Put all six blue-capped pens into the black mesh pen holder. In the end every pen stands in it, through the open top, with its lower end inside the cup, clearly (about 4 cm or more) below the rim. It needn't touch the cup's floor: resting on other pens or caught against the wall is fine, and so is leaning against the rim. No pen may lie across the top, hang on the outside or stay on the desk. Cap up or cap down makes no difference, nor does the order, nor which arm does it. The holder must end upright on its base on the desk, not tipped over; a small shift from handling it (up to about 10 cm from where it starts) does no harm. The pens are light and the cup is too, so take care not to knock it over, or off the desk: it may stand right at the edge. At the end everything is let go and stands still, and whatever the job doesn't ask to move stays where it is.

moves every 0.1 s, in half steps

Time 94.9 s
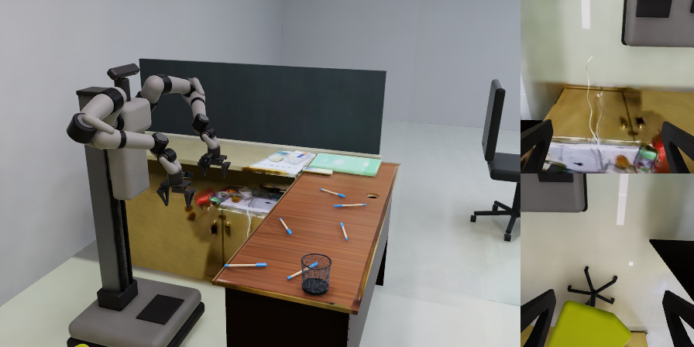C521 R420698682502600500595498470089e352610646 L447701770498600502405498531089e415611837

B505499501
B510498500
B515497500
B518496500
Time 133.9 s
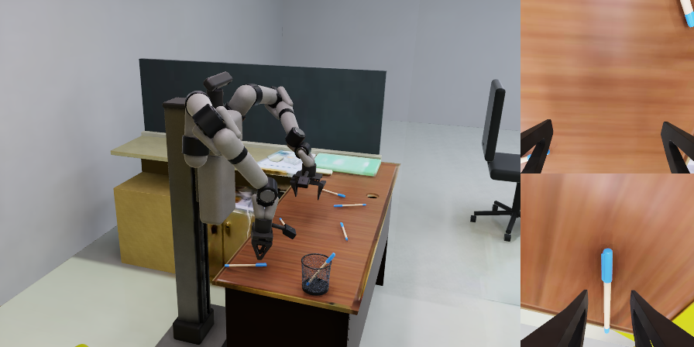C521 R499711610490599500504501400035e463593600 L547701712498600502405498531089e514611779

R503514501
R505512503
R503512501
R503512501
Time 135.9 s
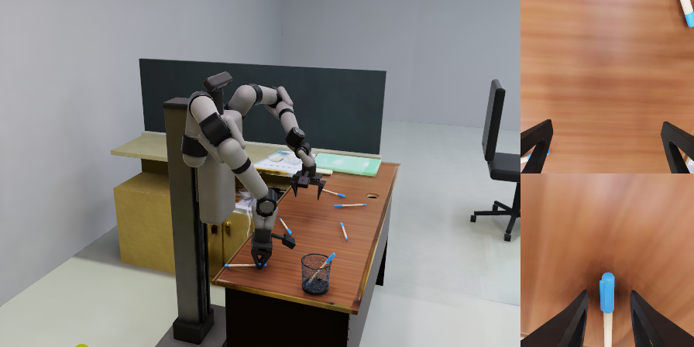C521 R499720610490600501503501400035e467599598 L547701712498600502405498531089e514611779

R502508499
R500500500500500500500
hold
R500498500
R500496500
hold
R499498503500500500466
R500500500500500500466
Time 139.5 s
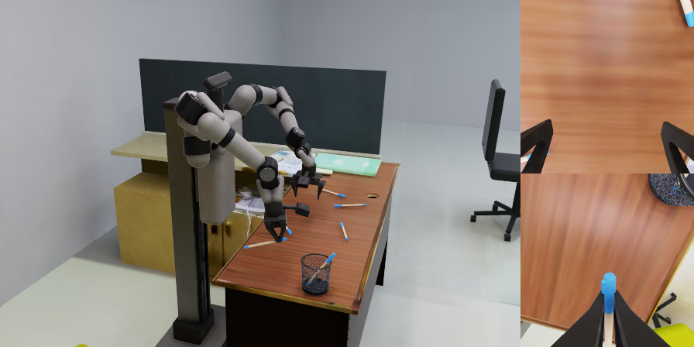C521 R519687597524597501495502400007e448584602 L547701712498600502405498531089e514611779

R621298349488516411494e384478519
R561350396490510442494e419490516
R520430453496504474494e465496507
R505484490
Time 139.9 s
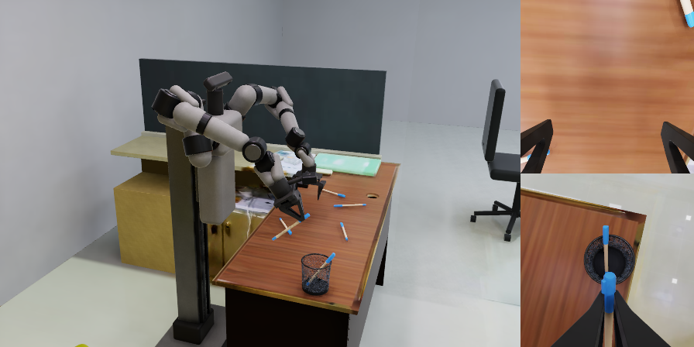C521 R531663579556582494488501401007e433582605 L547701712498600502405498531089e514611779

hold
hold
R501496497
hold
hold
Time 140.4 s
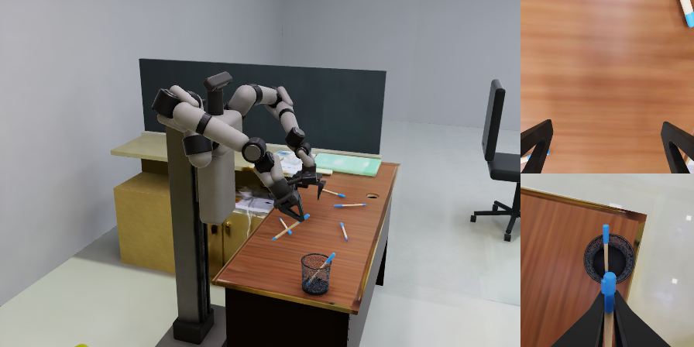C521 R531663579556582494489501401007e433582604 L547701712498600502405498531089e514611779

hold
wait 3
R526492496498500488494
R551482489496500476494
R555482488494500470494
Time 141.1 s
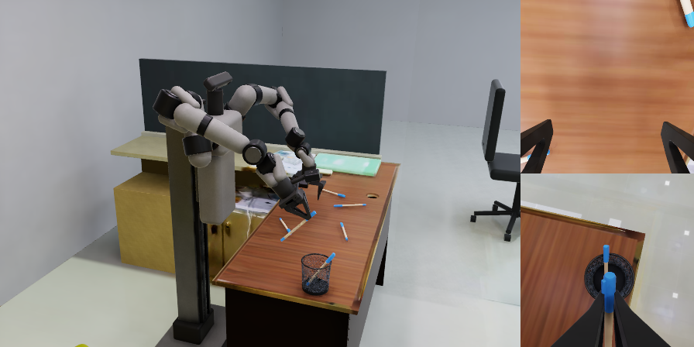C521 R538660579566575494490501401007e434582604 L547701712498600502405498531089e514611779

R550480486494500468494
R536484488495502466494
R526490489497502465494
R510502492496502468494
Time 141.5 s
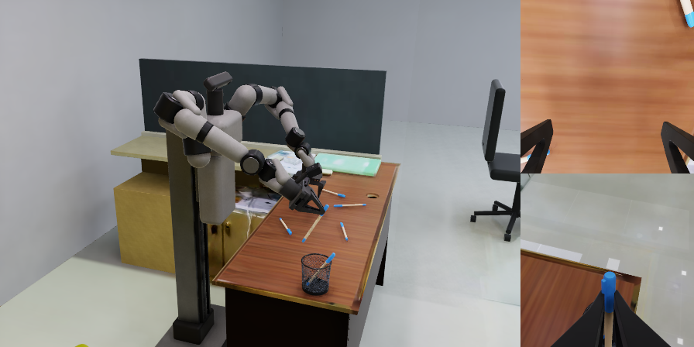C521 R547655577583555492491500400007e435585602 L547701712498600502405498531089e514611779

R500514494496504470494
R490524495498504469494
R484526495498502467494
R485548494498504482494
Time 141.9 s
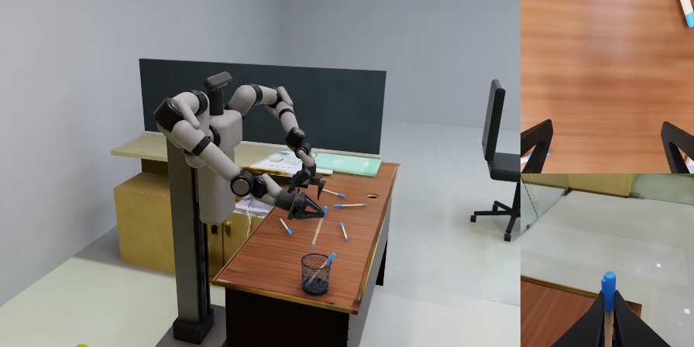C521 R546658576594533491491499400007e437589599 L547701712498600502405498531089e514611779

R494566494500504494494
R503568495
R500572494
R496574493
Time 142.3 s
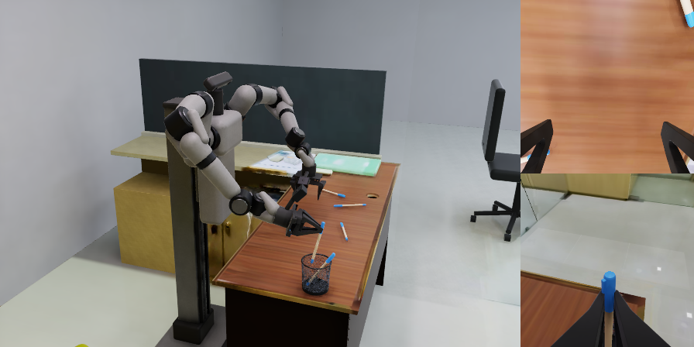C521 R545671576595531491490500400007e444595596 L547701712498600502405498531089e514611779

R494574494e530542482
R492572494e528544482
R491570492
R493544492499504503516
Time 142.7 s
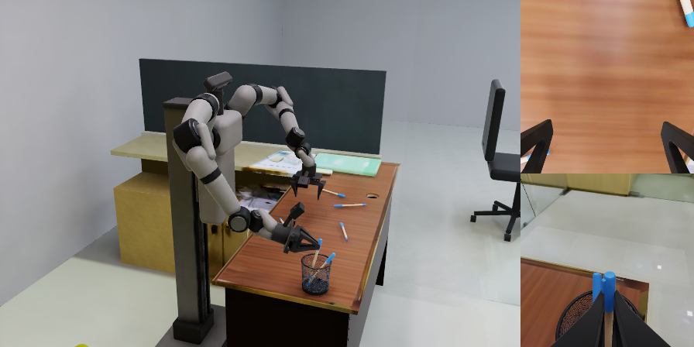C521 R544683576595531491490500400007e449602593 L547701712498600502405498531089e514611779

R497520497501504502516
R503498495500504500513
R502498493
R504498492
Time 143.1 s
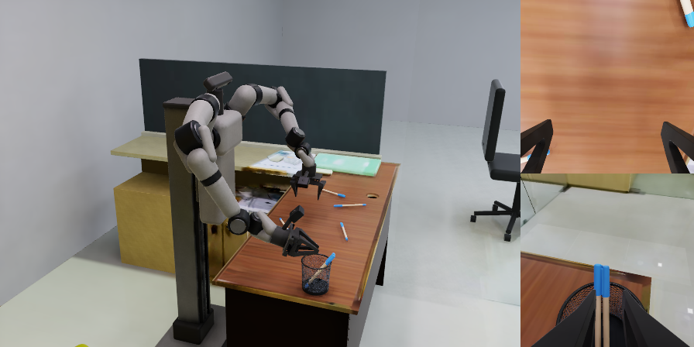C521 R543686576594532491491500400021e450603592 L547701712498600502405498531089e514611779

R504496492
R503498495
R489468497500502500514
R477436499500500500514
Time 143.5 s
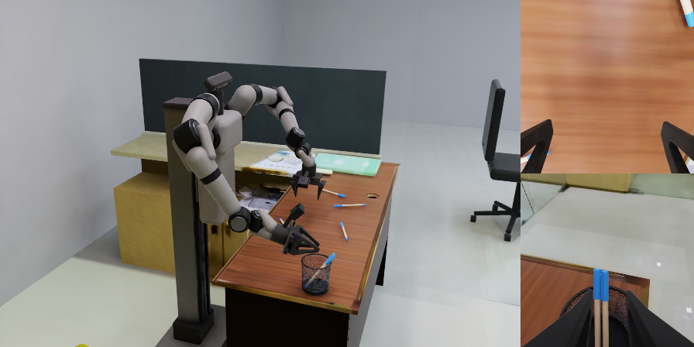C521 R543682576594532490489500401031e447601594 L547701712498600502405498531089e514611779

R458406499499500498508
R441404500
R430406506
R427406507
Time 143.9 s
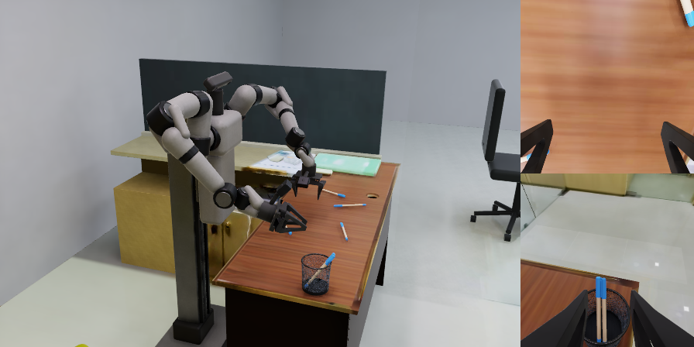C521 R532664577594533489489500401035e429591600 L547701712498600502405498531089e514611779

R454442502
R485478501
R499504509
R498504507
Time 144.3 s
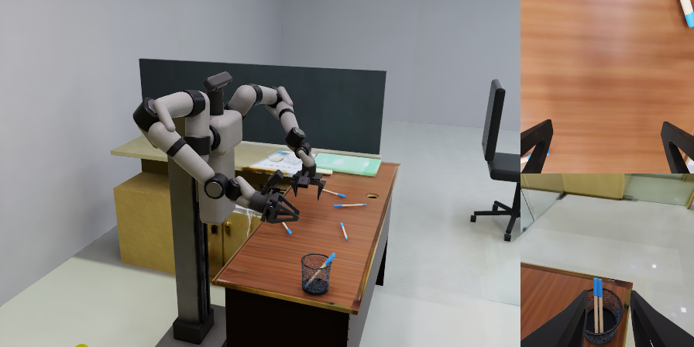C521 R528658576594531488487499401035e419590604 L547701711498600502405498531089e515611779

R498504507
R498506507
R499506504
R499502503
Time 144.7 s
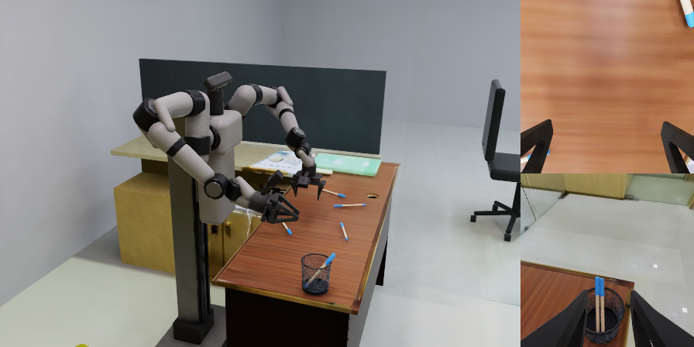C521 R528658576594532489488499401035e419590604 L547701711498600502405498531089e515611779

hold
hold
hold
R494494489e493500504
R480476458496500501500e473498515
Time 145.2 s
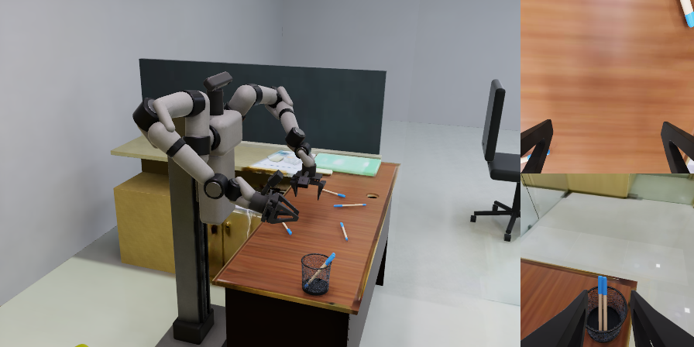C521 R527658576594533491491500400035e418590605 L547701712498600502405498531089e514611779

R459452421e452500526
R443430397497504499500e440504535
R441432410501506496500e444508535
R455450441503506495500e462510525
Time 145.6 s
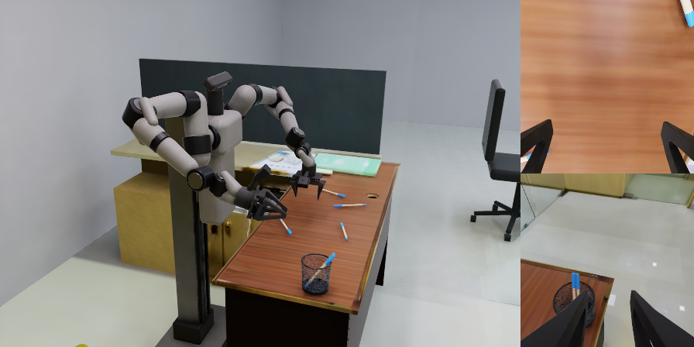C521 R517648561594533490490499401035e409590610 L547701712498600502405498531089e514611779

R482476477e483506512
R498486492
R501494496
R501496496
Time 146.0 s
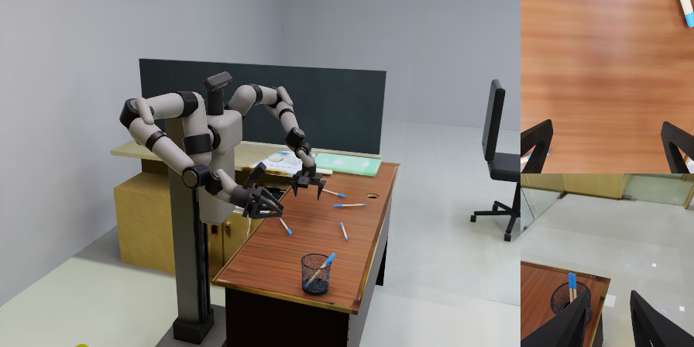C521 R515646559594532490489500401035e407591612 L547701712498600502405498531089e514611779

R500496494
R500496494
R499496496
hold
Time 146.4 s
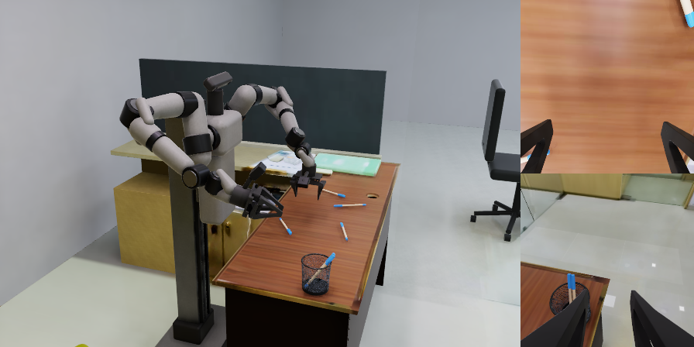C521 R515646559594532489489500401035e407591612 L547701712498600502405498531089e515612778

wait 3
L504502499e503502497
L513506494500498500500e511506490
L527514487502496499500e525512479
L541518476502494499500e536518467
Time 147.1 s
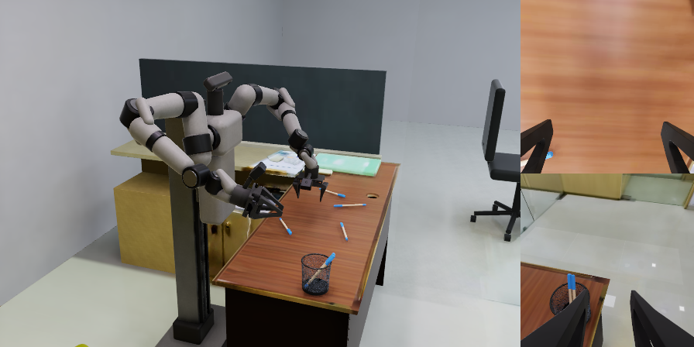C521 R515646559594532489489500401035e407591612 L550703710497600503404497529089e518613776

L551520464502492499500e544522454
L560520453502490499500e550522441
L565516441502490499500e555520429
L565512428503490497500e553516417
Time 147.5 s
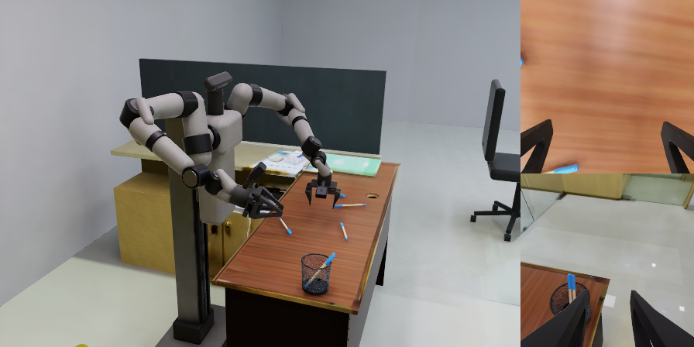C521 R515646559594532489489500401035e407591612 L563707702497600505402496520089e527617764

L562506419503490497500e551512405
L557500410503490497500e545508399
L553494405503490497500e536502393
L543488401503490497500e527496390
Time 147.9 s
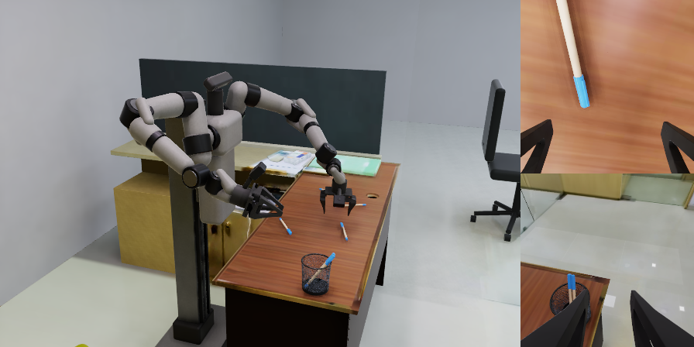C521 R515646559594532489489500401035e407591612 L574708686497600508401496511089e535619744

L533482401503490495500e519490393
L525476403501492496500e509486398
L517474412501492496500e501484407
L511474425501492496500e496484417
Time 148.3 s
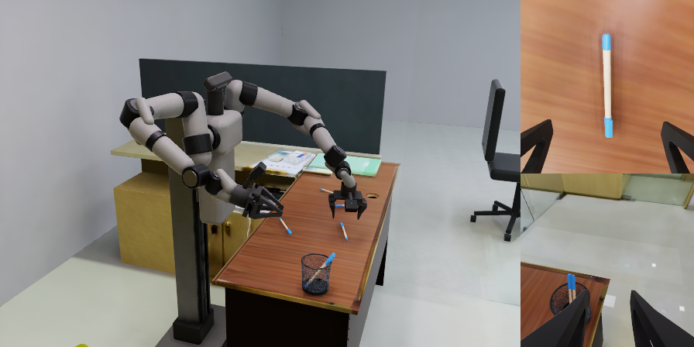C521 R515646559594532489489500401035e407591612 L580704669499600508400499503089e537617726

L503478438501494496500e492488431
L499484452e493490447
L499490473e494494468
L501496489e498498486
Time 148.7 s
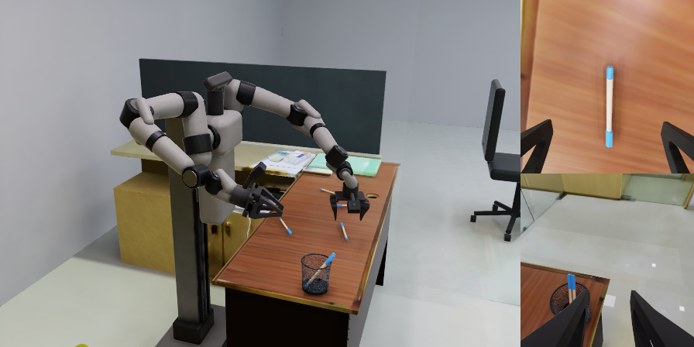C521 R515646559594532489489500401035e407591612 L580701661500600509400500502089e536615717

hold
hold
hold
hold
L499504498502498499460
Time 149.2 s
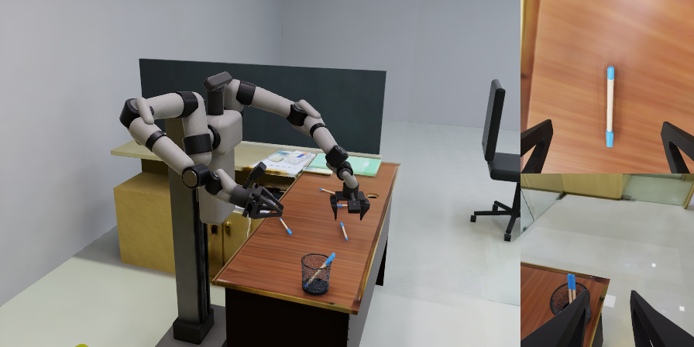C521 R515646559594532489489500401035e407591612 L580701661500600509400500501089e536615716

L499508498502498499460
L497510499500500500461
L498514501500500500481
L499514503
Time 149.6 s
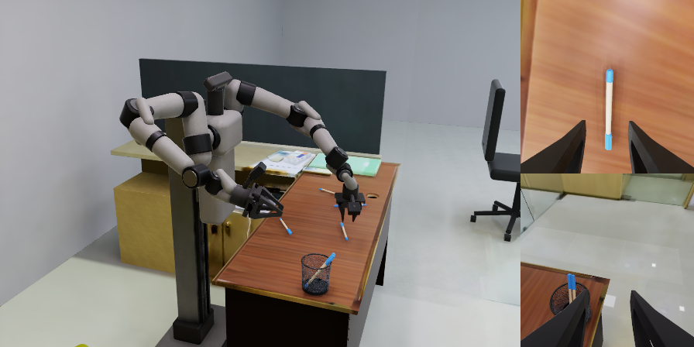C521 R515646559594532489489500401035e407591612 L580703661500600509400500501034e536616715

L501514502
L500512500
L500512500
L499512498
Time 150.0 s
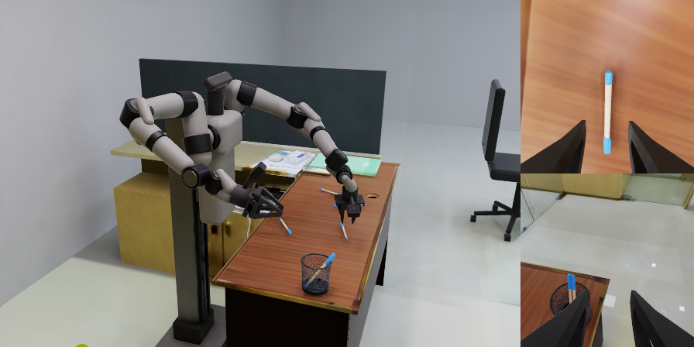C521 R515646559594532489489500401035e407591612 L579705661500600509400500500034e536617715

L501514497
L501514497
L501508497
L501508497
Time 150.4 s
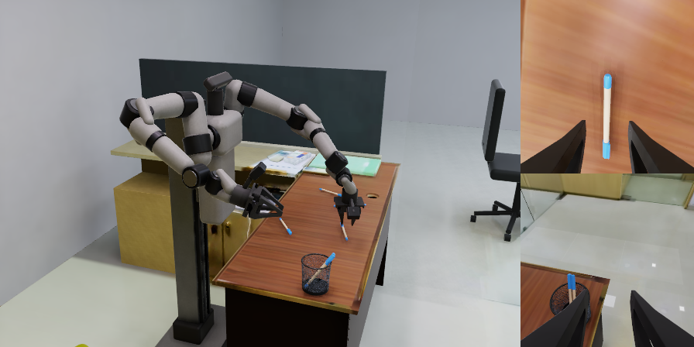C521 R515646559594532489489500401035e407591612 L579707661500600510400500500034e536618715

L502510499
L502512499
L501512497
L501512497
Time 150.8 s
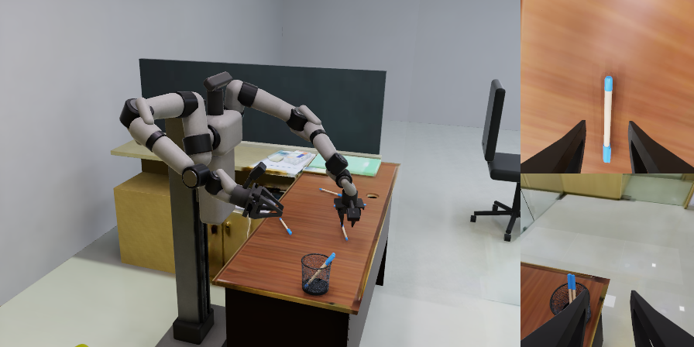C521 R515646559594532489489500401035e407591612 L579709662500600510400500500034e536619715

L499514498
L501512497
L502512499
L501512497
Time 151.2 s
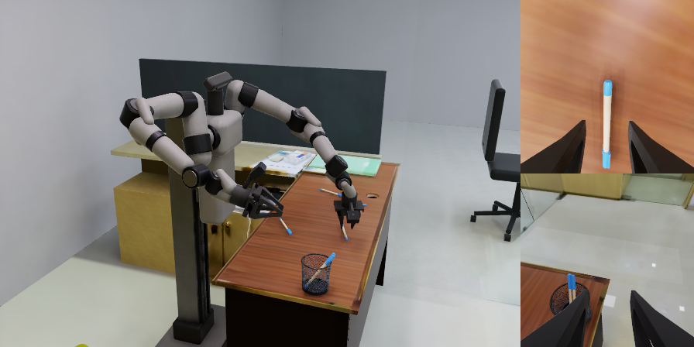C521 R515646559594532489489500401035e407591612 L579711662500600510400500500034e536621715

L499514498
L501512497
L501508497
L501508497
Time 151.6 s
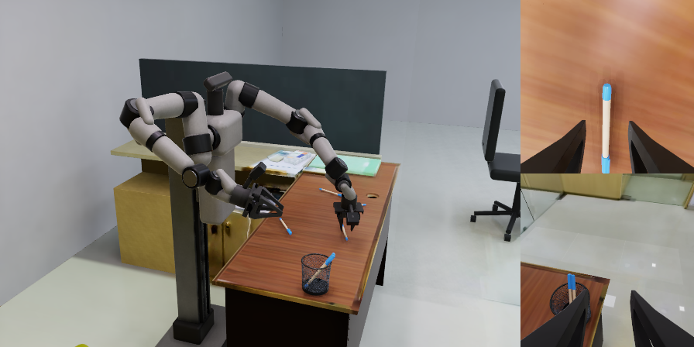C521 R515646559594532489489500401035e407591612 L579712662500600510400500500034e536622714

L501510497
L501514497
L502514499
L502512499
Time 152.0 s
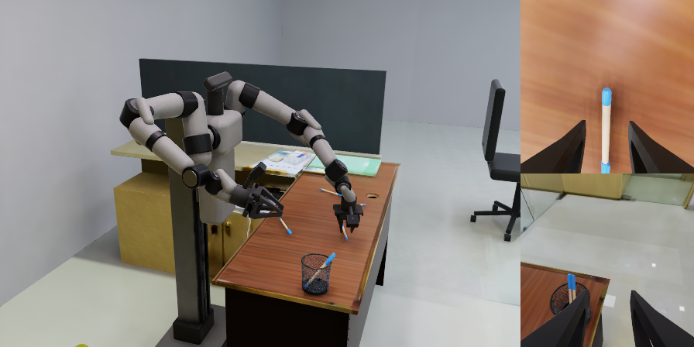C521 R515646559594532489489500401035e407591612 L579715662500600510400500500034e536623714

L501512497
L501512497
L499512498
L501512497
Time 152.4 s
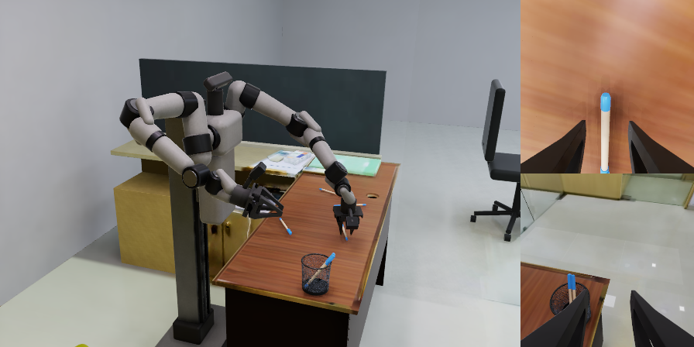C521 R515646559594532489489500401035e407591612 L579717662500600510400500500034e536624714

L502512499
L502512499
L501510497
L504508499
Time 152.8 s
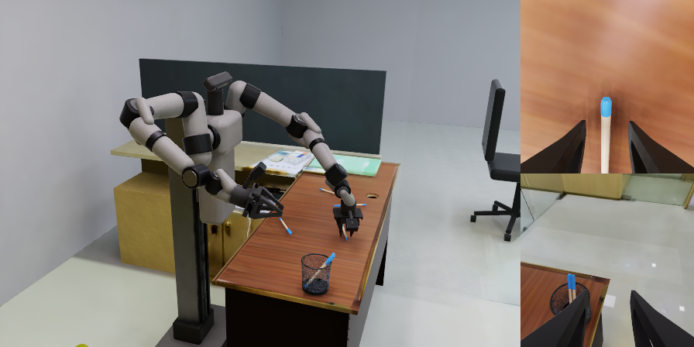C521 R515646559594532489489500401035e407591612 L579718662500599510400500500034e536626713

L501506497
L501506497
L501506497
L503506497
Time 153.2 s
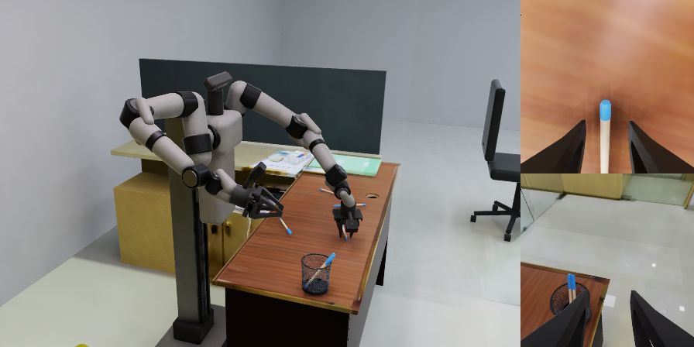C521 R515646559594532489489500401035e407591612 L579719662500599510400500500034e536626713

L503506497
L501506496
L501506496
L501508496
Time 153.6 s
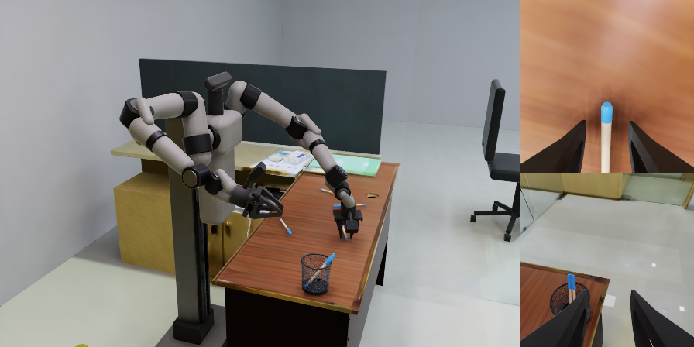C521 R515646559594532489489500401035e407591612 L579720662500599510400500500034e536627713

L501510496
L500500500
L500500500
hold
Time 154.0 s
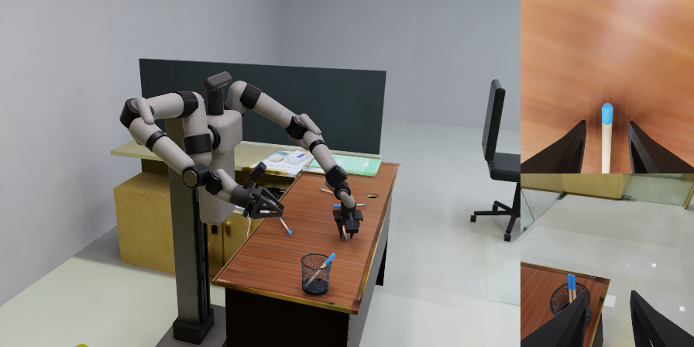C521 R516646559594532490489500401035e407591612 L579720662500600510400500500034e536627713

hold
L502500499500498500466
L503500501500498500466
L500502500500500500480
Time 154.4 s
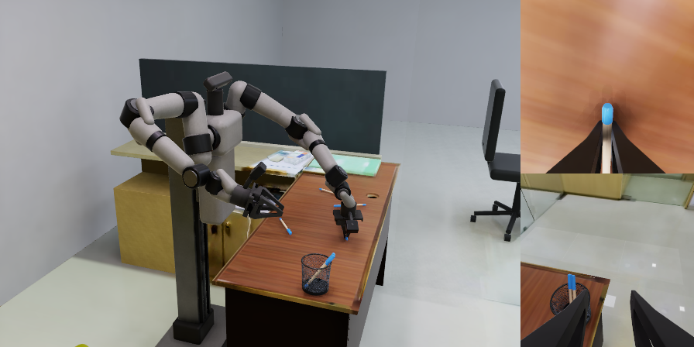C521 R516646559594532490489500401035e407591612 L579720662500600510400500500007e536626713

L500502500500500500494
L500500500500500500494
L500500500500500500494
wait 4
L499470498
L498440494
L502404493
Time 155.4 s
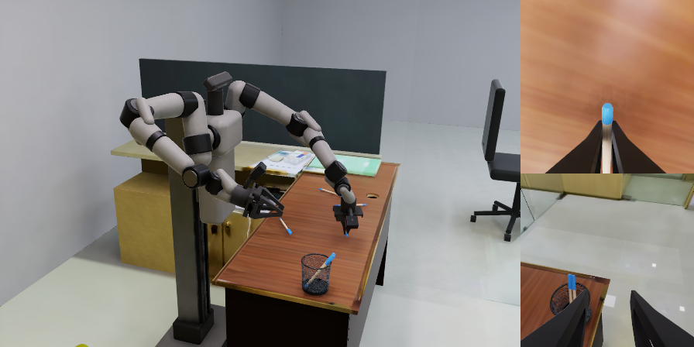C521 R516646559594532490489500401035e407591612 L579716661500600510400500500007e536624714

L504388494
L506428500
L505472503
L496502508
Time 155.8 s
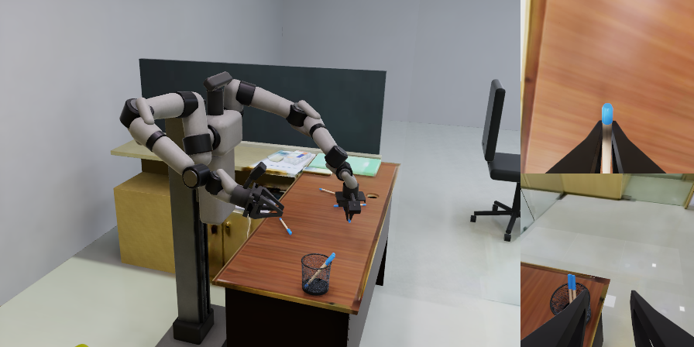C521 R516646559594532490489500401035e407591612 L580701659502600509400502501007e536615715

L496502508
L496502508
L496502506
L499500504
hold
